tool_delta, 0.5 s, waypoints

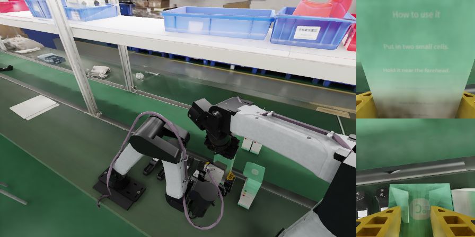R 158 447 412, 32 84 43, 81 -1 -58, 27. L 163 559 408, 58 3 82, 82 -1 -58, 66. Camera 636, 0 61 80, 100 0 0

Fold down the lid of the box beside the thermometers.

R497503504500500500499 L500500500500500500498
